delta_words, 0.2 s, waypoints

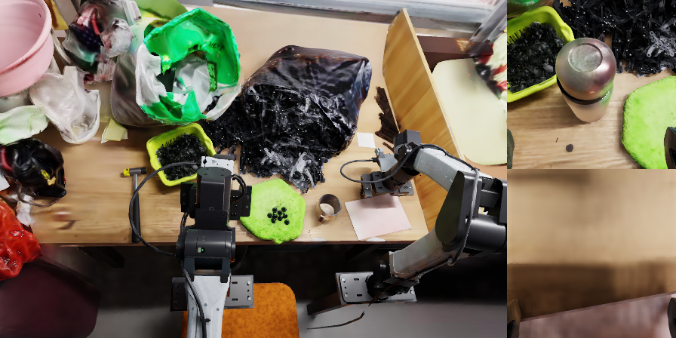R 465 834 402, 2 100 6, 100 -2 6, 98. L -21 636 301, 1 67 74, 100 0 -2, 97. Camera 854, 8 87 49, 100 -9 0

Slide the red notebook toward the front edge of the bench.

R left 14 up 5 away 18 tipaway 2 ccw 6 tipleft 2 open 1 L right 0 tipaway 0 open 1
